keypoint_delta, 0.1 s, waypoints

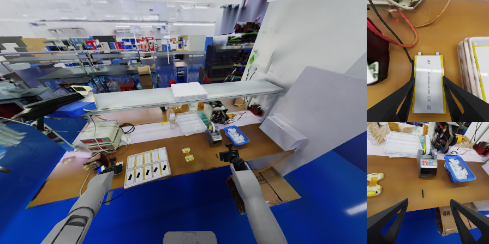R 341 727 448, 6 60 79, 99 -16 5, 89. L -589 929 413, -19 79 59, 96 2 28, 59. Base. Camera 950, 0 67 74, 100 0 0

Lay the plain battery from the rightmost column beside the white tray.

R500500500501500500501499500 L497506499494500499509501504 B500500500
